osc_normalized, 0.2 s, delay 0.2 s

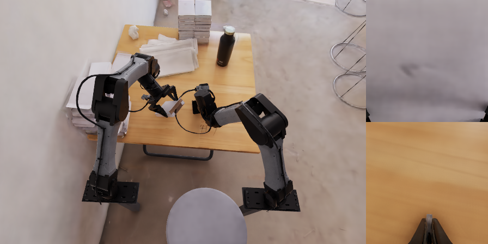R 452 -33 13, 80 18 -58, 22 -98 0, 6. L 351 98 89, -37 -62 -69, 87 -50 -2, 86. Camera -143 26 867, 48 2 -88, 4 -100 0

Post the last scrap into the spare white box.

[-0.104, 0.020, 0.141, -0.038, 0.067, 0.153, 0.96, 0.000, 0.000, 0.000, 0.000, 0.000, 0.000, -0.71]
